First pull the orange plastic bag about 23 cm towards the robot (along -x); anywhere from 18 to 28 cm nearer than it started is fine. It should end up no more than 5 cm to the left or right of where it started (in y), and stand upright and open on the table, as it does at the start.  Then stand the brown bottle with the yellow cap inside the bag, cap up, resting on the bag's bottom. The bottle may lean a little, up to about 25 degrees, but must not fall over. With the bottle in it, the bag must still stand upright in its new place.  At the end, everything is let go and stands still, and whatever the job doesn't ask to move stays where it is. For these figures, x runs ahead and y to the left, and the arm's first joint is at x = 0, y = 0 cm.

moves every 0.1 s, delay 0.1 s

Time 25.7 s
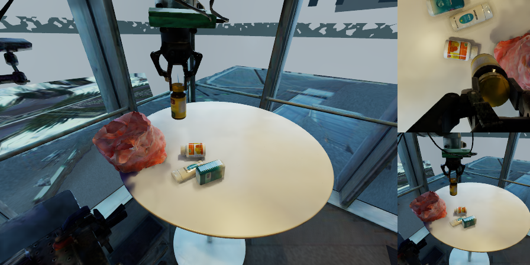C532 R479538369497600502402497479039e408449275

R468479486498494496490
R466481485498495496490
R464483484498495496490
R459485484498495496490
R468485486498496497490
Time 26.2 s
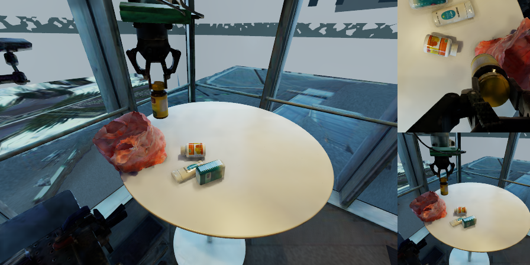C532 R466536367497600501404497471039e402447268

R466486486499497497490
R464487487499498497490
R459488487499498497490
R466487490499499497490
R468487491500500497490
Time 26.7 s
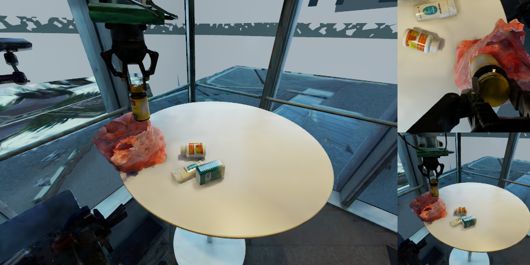C532 R452537364498600500407498464039e396447261

R472487492500500498490
R474487493
R476487494501501498490
R480486495
R485486496501502498490
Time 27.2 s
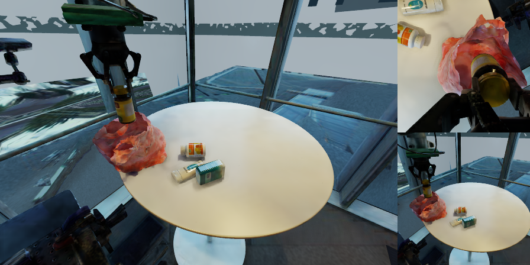C532 R441538362498600499409498459039e392448256

R488485497501503498490
R489486498501503498490
R489486499501503498490
R489486499501503498490
R489486499501503498490
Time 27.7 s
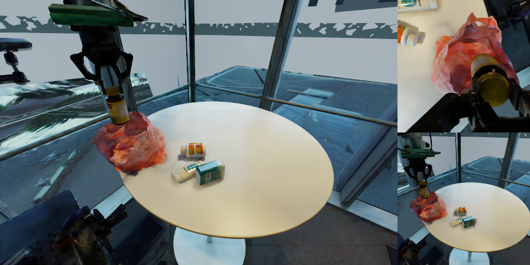C532 R437538361499600499409498458039e390448253

R492485500501503498490
R495485500501504498490
R497485501501504498490
R498485501501504499490
R498485501501504499490
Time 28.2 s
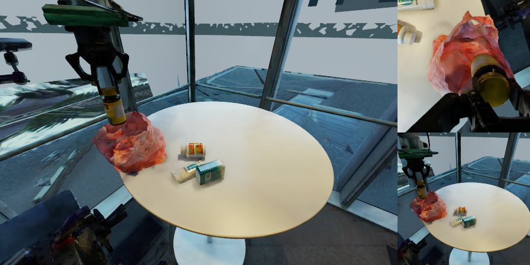C532 R435538360499600499410498457039e389448252

R499485501501504499490
R499486501501503499490
R499488500
R499492500
R500496500
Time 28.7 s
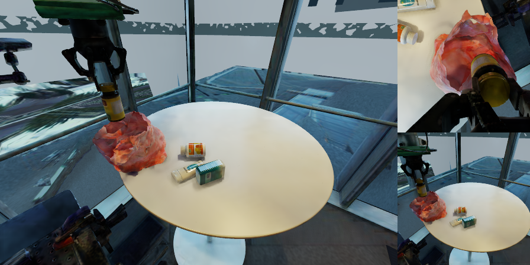C532 R434535360500600501408500460039e389449250

hold
R502502501
R502502501
R502502502
R502502502
R502502502
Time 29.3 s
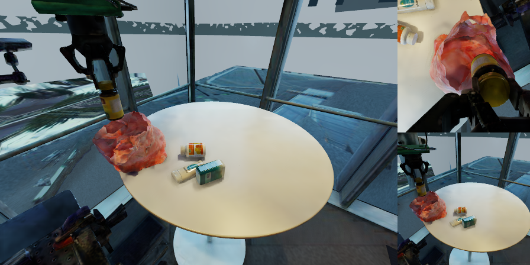C532 R434534360500600501408500461039e389449250

R502501501
hold
hold
hold
hold
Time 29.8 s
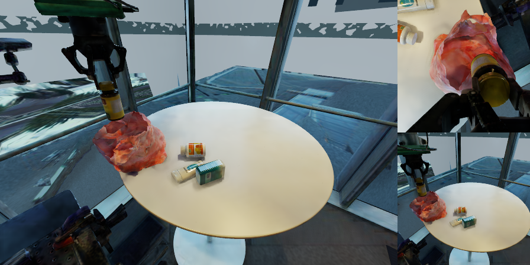C532 R434535361499600500408499460039e389448251

hold
R500510498
R498519497500501499490
R498534497
R498546498
R498540499
R499542499
R499544500
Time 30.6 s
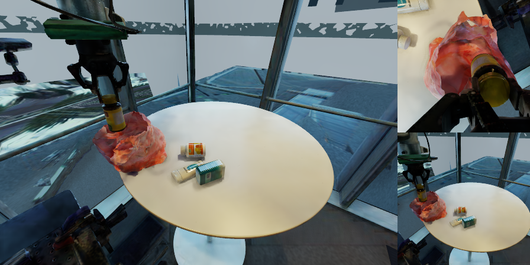C532 R433545360499600498408498461039e390448253

R499539501502501498490
R499544500
R500546500
R500541500
R500543500
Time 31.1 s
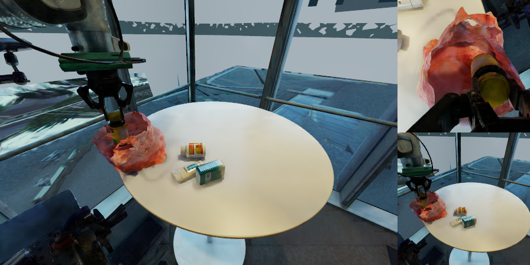C532 R433560360498600498408498461039e393447258

R500542500
R501536500
R501531499
R501526499
R501522499502501498490
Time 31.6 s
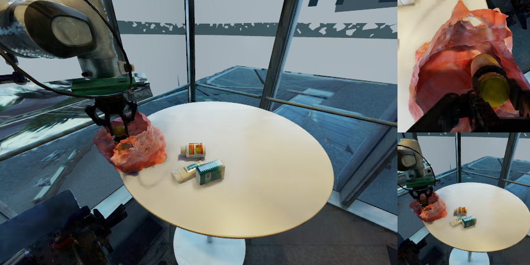C532 R433573360498600498408498461039e396447266

R501521499502501498490
R501515498502501498490
R501514498502501498490
R501513498502501498490
R501513498502500497490
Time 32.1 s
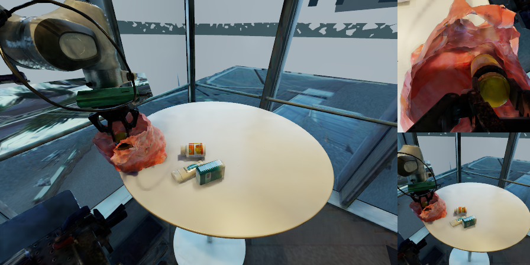C532 R433578360498600498408497462039e398447269

R501511498502500497490
R501511498502500498490
R500511498
R501512498502501498490
R501511497502501498490
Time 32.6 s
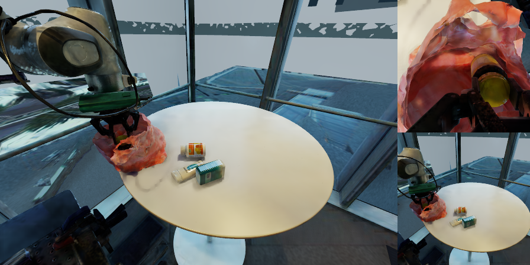C532 R433581361498600498408497461039e399447271

R501508497502501498490
R501506497502501498490
R501504497502501498490
R501503497502500498490
R501503497502500498490
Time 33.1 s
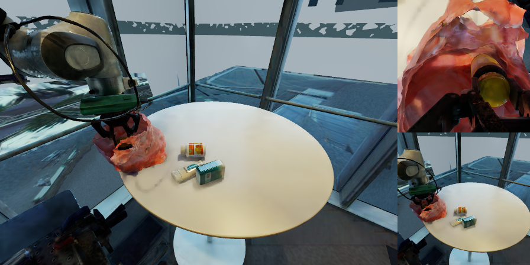C532 R433582361498600498408497462039e400448272

R501503497
R500502496
R500502496
R501502496
R501502496
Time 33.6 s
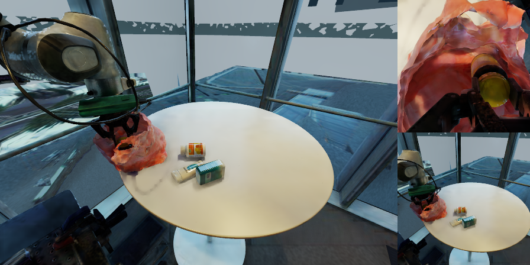C532 R433583361500600500408500461039e399447271

R501502497
R501502497
R501502497
R500502498
R500502498
R500502498
R500502498
R500502498
R500502498
R500502498
R500502498499500500521
R500502498499500500521
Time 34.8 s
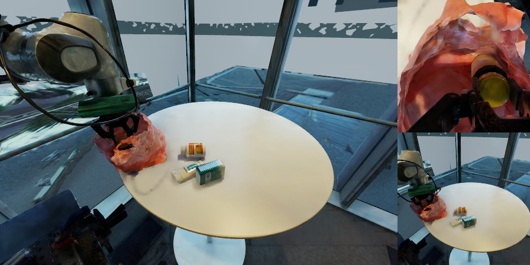C532 R433583360500600501408500462039e399447271

R500502498499500500521
R500500501500500500513
R500497506
R500496507
R500496507
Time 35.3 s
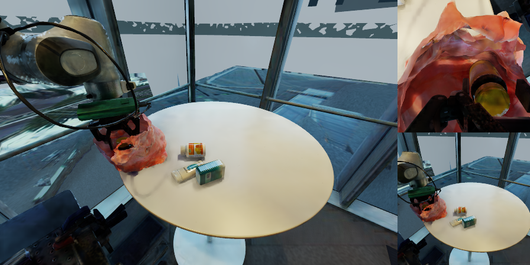C532 R433584358500600499408500462060e399447271

R500496506
R500497505
R499498503
hold
hold
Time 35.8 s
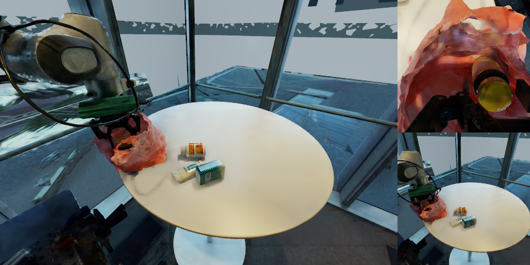C532 R434583360500600500408501461060e399447271

R498491500
R498481500
R498461499
R497444497
R496428495
R495419494
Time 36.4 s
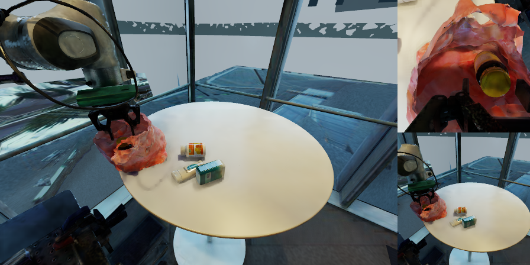C532 R435574362501600500408501462060e397447267

R494420493
R493425493
R493443493500500503500
R493458494500500504500
R493477495500499504500
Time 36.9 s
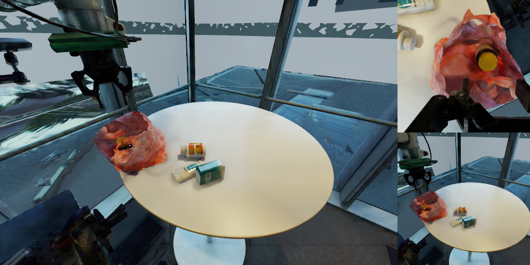C532 R435547361504600500407504462060e390448254

R492490496500499504500
R492497496499499505500
R492499496499499505500
R493498496500499505500
R493498497500499504500
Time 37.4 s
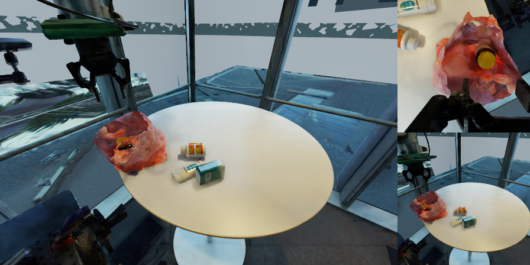C532 R435544361503600500407503463060e389448252

R494498498500499504500
R496498498500498502500
R498498499
hold
hold
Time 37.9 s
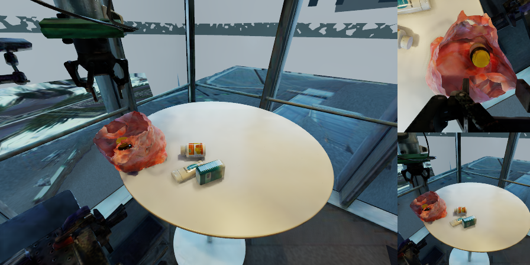C532 R433543360500600500407500462060e389448252

hold
hold
hold
hold
hold
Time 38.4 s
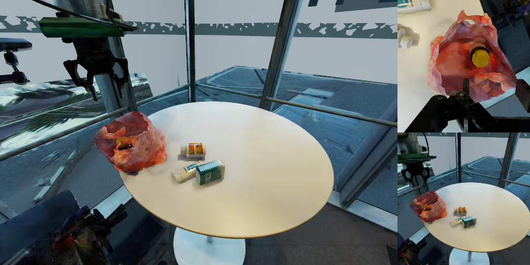C532 R433543360500600500408500462060e389448252

hold
hold
hold
hold
hold
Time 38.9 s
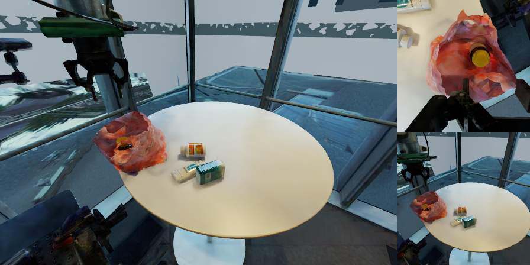C532 R433543360500600500408500462060e389448252

hold
hold
hold
hold
hold
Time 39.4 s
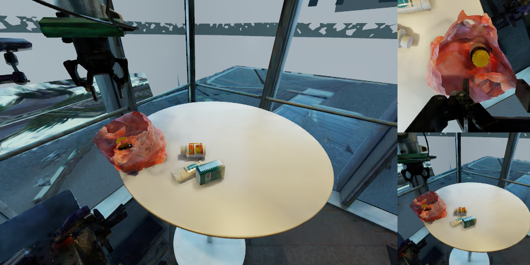C532 R433543360500600500408500462060e389448252

done
